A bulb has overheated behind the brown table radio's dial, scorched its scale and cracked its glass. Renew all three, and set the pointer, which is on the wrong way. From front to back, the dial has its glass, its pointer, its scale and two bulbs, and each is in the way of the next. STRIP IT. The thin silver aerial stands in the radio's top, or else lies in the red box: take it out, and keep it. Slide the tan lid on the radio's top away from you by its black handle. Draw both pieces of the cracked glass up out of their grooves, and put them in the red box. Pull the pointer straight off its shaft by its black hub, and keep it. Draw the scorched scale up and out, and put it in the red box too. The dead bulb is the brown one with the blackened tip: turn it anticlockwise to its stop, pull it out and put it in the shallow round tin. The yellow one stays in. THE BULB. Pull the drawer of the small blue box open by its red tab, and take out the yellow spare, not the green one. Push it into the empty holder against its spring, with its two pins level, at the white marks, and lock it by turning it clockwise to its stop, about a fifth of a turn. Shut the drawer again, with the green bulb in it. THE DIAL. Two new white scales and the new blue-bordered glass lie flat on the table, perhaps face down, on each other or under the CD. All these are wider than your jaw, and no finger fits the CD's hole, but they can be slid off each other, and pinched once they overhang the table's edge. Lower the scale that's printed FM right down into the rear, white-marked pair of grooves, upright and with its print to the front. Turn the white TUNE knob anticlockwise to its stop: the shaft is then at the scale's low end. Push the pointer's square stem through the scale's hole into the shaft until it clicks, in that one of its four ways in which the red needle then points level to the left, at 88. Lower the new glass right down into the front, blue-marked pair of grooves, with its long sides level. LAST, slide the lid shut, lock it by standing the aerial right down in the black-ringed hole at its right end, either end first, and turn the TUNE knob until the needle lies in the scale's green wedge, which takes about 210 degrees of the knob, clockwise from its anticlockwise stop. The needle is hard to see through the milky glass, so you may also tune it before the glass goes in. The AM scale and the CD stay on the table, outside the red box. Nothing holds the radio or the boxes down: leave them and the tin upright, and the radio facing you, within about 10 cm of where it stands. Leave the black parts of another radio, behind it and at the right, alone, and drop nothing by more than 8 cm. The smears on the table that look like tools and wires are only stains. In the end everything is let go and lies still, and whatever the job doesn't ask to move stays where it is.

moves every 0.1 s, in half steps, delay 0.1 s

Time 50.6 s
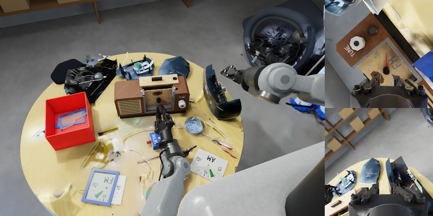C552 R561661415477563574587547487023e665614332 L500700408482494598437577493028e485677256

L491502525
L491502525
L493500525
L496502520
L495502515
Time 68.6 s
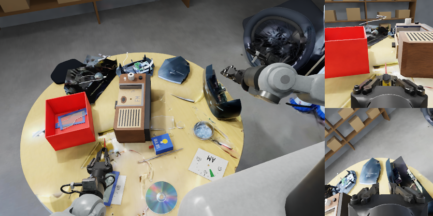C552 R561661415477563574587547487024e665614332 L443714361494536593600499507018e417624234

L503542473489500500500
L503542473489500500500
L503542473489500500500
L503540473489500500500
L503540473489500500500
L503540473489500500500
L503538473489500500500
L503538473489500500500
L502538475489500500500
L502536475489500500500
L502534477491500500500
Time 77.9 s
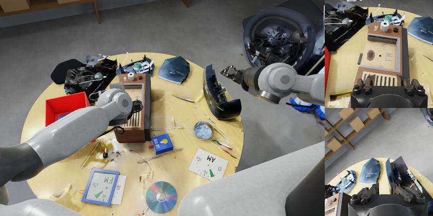C552 R561661415477563574587547487024e665614332 L475691400503580560599490509052e421603286

L550514585484514517500e581458623
L532500571489508515500e571462592
L517494547496504509500e547474553
L502498521e520488520
L496502505
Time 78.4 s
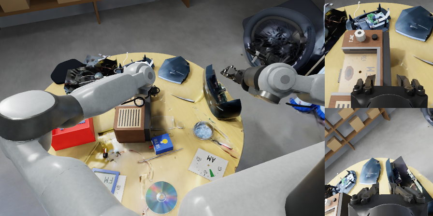C552 R561661415477563574587547487024e665614332 L484692414499585553600500502052e436596308

hold
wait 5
L498510499
L496520500
L496526498
L499528497e510492511
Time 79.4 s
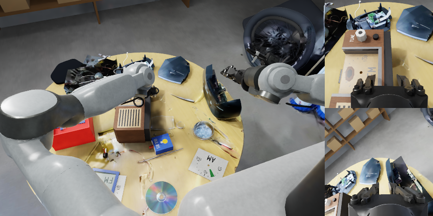C552 R561661415477563574587547487024e665614332 L484694414499585553600500502052e436596309

L501526498e512488512
L496522500
L495522502
L497524501
L499518497500500500460
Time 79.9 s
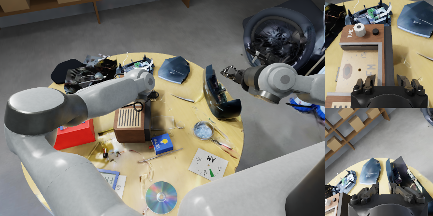C552 R561661415477563574587547487024e665614332 L484700415500585553600500502052e438596310

L501508498500500500460e505494504
L500502500500500500460e505492504
L500502500500500500463
L500502500500500500463
L501504498500500500463
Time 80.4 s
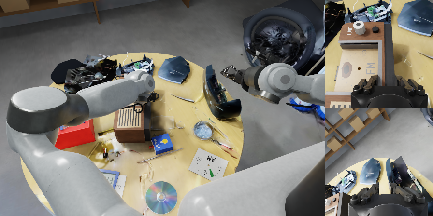C552 R561661415477563574587547487024e665614332 L484701414500585553600500502038e439596311

L503502497500504500490
L504502495500510500490
L505502493500514500490
L508502492500514500490
L508502491500514500490e503476503
L509502489498514499490e505472504
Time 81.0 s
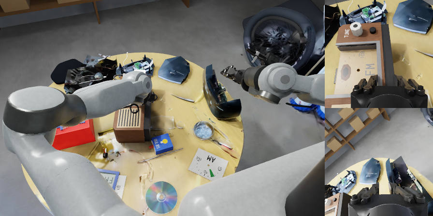C552 R561661415477563574587547487024e665614332 L484701414505585553600499492040e438594310

L509502489497516501490
L511502490499516502490
L513502490500518500490
L514502489500518500490
L514502489498518499490e507476505
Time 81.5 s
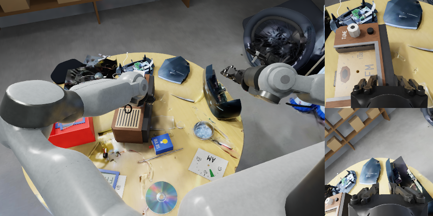C552 R561661415477563574587547487024e665614332 L486701412511585552598500479041e438590311

L514504489498518499490e510472507
L510504491500512500490
L509502495
L509502495
L507504494
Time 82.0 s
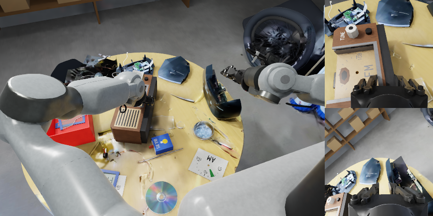C552 R561661415477563574587547487024e665614332 L486701412515585551596500472042e439586311

L507504494
L509502495
L509502495
L507504494
L507504494
L509502495
L509502495
L507504494
L507504494
L509500495500506500490
L511496496500510500490
L511496496498516499490
L510496498498518499490
L510496502500518500490e515478511
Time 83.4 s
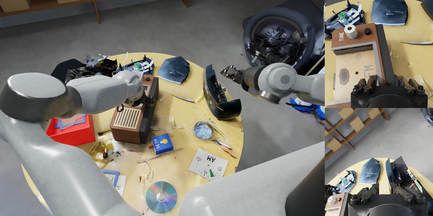C552 R561661415477563574587547487024e665614332 L487701411520585548593499463042e439585311

L511496505502518501490e517478512
L511496505502518501490
L511496505503518499490
L511496505503520499490
L511496505503520499490
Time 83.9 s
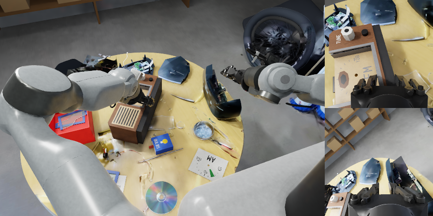C552 R561661415477563574587547487024e665614332 L488700411527585545586499450044e442582313

L513498506502518501490
L513498506502518501490
L511496505503512499490
L509498504
L509498504
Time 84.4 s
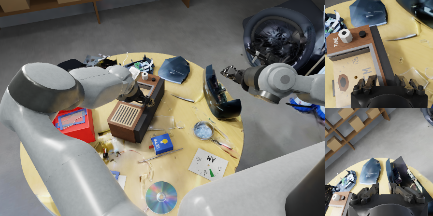C552 R561661415477563574587547487024e665614332 L489700411531586542581500441045e443582314

L509498504
L509498504
L509498504
L509498504
L509498504
L509498504
L509498504
L509498504
L509498504
L509498504
R500500500500500500540 L509498504
R500500500500500500540 L509498504
R500500500500500500540 L509498504
R500500500500500500536 L509498504
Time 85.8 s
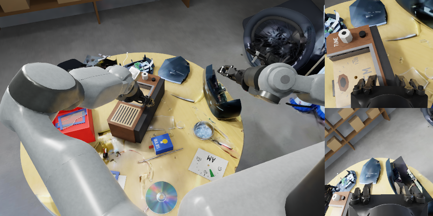C552 R561661415477563574587547487065e665614332 L489700411531586542581500441045e443582314

R500500500500500500525 L509498504
R500500500500500500513 L509498504
L509498504
L509498504
L509498504
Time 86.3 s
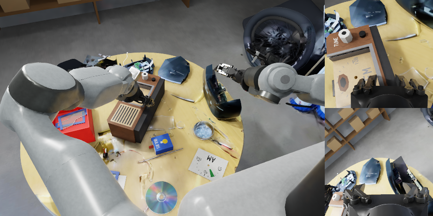C552 R561661415477563574587547487089e665615332 L489700411531586542581500441045e443582314

L509498504
L509498504
L509498504
L509498504
L509498504
L509498504
L509498504
L509498504
L509498504
L509498504
L509498504
L509498504
L509498504
L509498504
R502500505e497502503 L509498504
R504498517503502497500e496502505 L509498504
R507498534509504495500e492504509 L509498504
R506498546513502495500e489506510 L509498504
R507498558516502494500e488508512 L509498504
R511496570519502491500e484510517 L509498504
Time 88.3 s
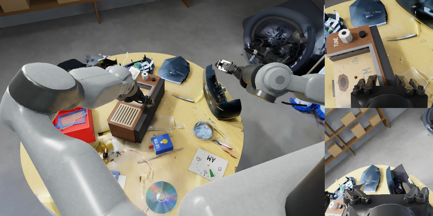C552 R564659424481556581589545490089e663615334 L489700411531586542581500441045e443582314

R511494579524502486500e478510521 L509498504
R510492585527502483500e474510524 L509498504
R506490586530500481500e471510527 L509498504
R503486589532498477500e470510528 L509498504
R497486586534496473500e467510529 L509498504
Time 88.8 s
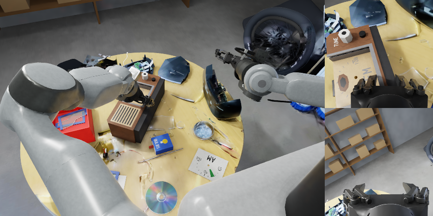C552 R567655446489535593595531499089e658618339 L489700411531586542581500441045e443582314

R490480583537492470500e465508530 L509498504
R480478576537490466500e462506531 L509498504
R471476570539488460500e460504532 L509498504
R453476562541484457500e457502533 L509498504
R443482551541480452500e455500533 L509498504
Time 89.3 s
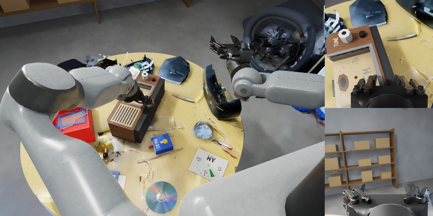C552 R562647465485504599599496515089e649619347 L489700411531586542581500441045e443582314

R429484541540478450500e455498533 L509498504
R422488533540476448500e453496532 L509498504
R412496522539474445500e451494531 L509498504
R409508513538474443500e451492531 L509498504
R406518505537472440500e452490529 L509498504
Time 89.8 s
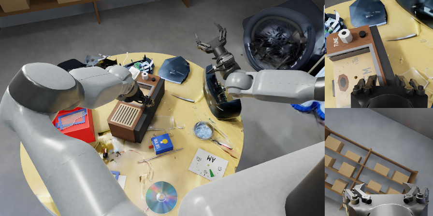C552 R542645471459481589579443524089e638618354 L489700411531586542581500441045e443582314

R410528500536472439500e453488527 L509498504
R419536500536474439500e454486526 L509498504
R426544498533474440500e455484524 L509498504
R436550496530476441500e455484522 L509498504
R448552499529478443500e459484519 L509498504
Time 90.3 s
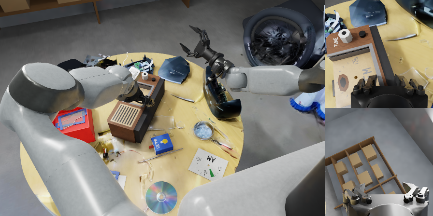C552 R522655470430488570530406514089e627615360 L489700411531586542581500441045e443582314

R460554502528478447500e460484517 L509498504
R473550508526482450500e462486516 L509498504
R483546510523486453500e468486514 L509498504
R489538510520488459500e471486511 L509498504
R494530513517488466500e474488508 L509498504
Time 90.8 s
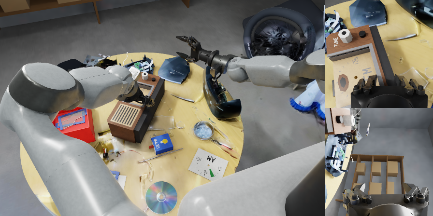C552 R516668471418508557486401494089e620611363 L489700411531586542581500441045e443582314

R499524513514492473500e477492507 L509498504
R500516511511494481500e484494506 L509498504
R498510505505496489500e489496504 L509498504
R498502504e495498502 L509498504
L509498504
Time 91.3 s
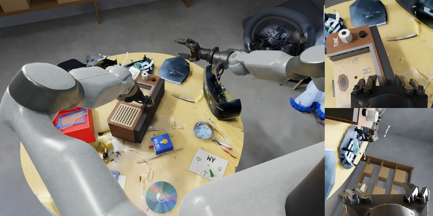C552 R517672473418516554473405486089e616610365 L489700411531586542581500441045e443582314

R496500498 L509498504
R496500498 L509498504
R496500498 L509498504
L509498504
L509498504
L509498504
L509498504
L509498504
L509498504
L509498504
L509498504
L509498504
R496500498503498499500e500500500 L509498504
R487502490504496495500e496500500 L509498504
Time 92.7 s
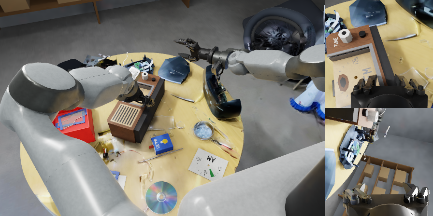C552 R516672472417516554472405485089e616610365 L489700411531586542581500441045e443582314

R473502482505490493500e493500501 L509498504
R458502471507484490500e488500501 L509498504
R449500467510482487500e485498504 L509498504
R440504458514478484500e481498503 L509498504
R434504451515474480500e479498504 L509498504
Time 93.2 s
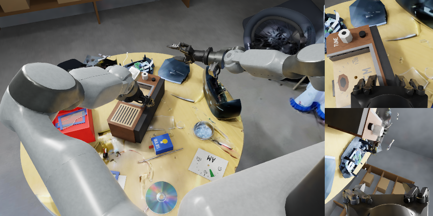C552 R506675464412523543464411473089e613609365 L489700411531586542581500441045e443582314

R433508449519472478500e476498505 L509498504
R435508449520472478500e474498504 L509498504
R437514448522470475500e472498505 L509498504
R441518450523470473500e470496504 L509498504
R447516457525472472500e470496504 L509498504
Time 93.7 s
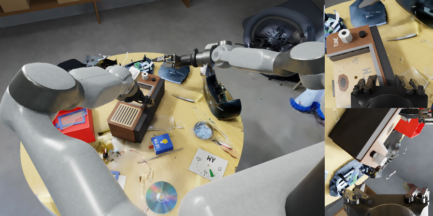C552 R490681450411538524455429446089e607609366 L489700411531586542581500441045e443582314

R453518462525472472500e471496502 L509498504
R460516467527472473500e471496502 L509498504
R467516477530474472500e471494502 L509498504
R472514483529476473500e471494502 L509498504
R475510491527478475500e471494501 L509498504
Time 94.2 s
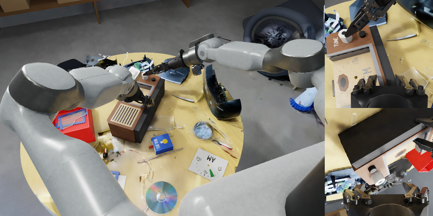C552 R483688442420558515456460420089e600608367 L489700411531586542581500441045e443582314

R481508498527482475500e471496501 L509498504
R482502505528484477500e476496500 L509498504
R486500507524484480500e478496501 L509498504
R487498510521488483500e478498499 L509498504
R490496513519490487500e483496499 L509498504
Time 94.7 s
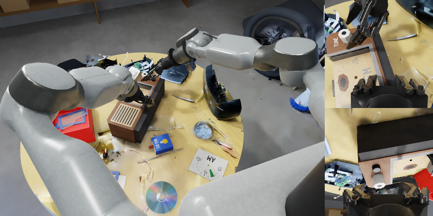C552 R480691443432571519463489408089e594607367 L489700411531586542581500441045e443582314

R491494511516492489500e487496501 L509498504
R496494509512494492500e489498500 L509498504
R497494507506498496500e496500500 L509498504
R498496504e498500499 L509498504
L509498504
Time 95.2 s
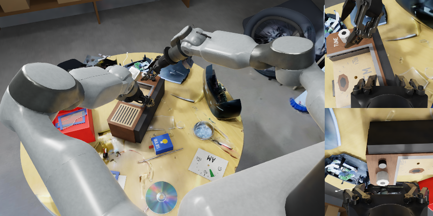C552 R479690445435573523467500406089e591607367 L489700411531586542581500441045e443582314

L509498504
L509498504
L509498504
L509498504
L509498504
L509498504
L509498504
L509498504
L509498504
L509498504
L509498504
L509498504
R500514500 L509498504
R498526499 L509498504
R500536496 L509498504
R499538493 L509498504
